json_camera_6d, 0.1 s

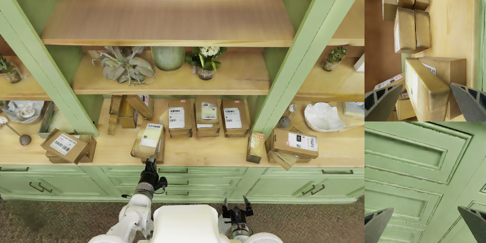R 279 410 1197, 8 -53 84, 97 -17 -20, 87. L -129 185 1055, 14 -54 83, -2 84 55, 63. Camera 1085, -1 -54 -84
{"right": {"position": [0.279, 0.410, 1.197], "rotation": [-0.251, -0.829, -0.500, 0.965, -0.174, -0.195], "gripper": 0.087}, "left": {"position": [-0.129, 0.185, 1.055], "rotation": [0.991, 0.091, -0.102, -0.021, 0.836, 0.548], "gripper": 0.063}}

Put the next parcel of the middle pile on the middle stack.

{"right": {"position": [0.279, 0.410, 1.197], "rotation": [-0.251, -0.829, -0.500, 0.965, -0.174, -0.195], "gripper": 0.087}, "left": {"position": [-0.168, 0.198, 1.063], "rotation": [0.971, 0.189, -0.144, -0.056, 0.771, 0.634], "gripper": 0.064}}
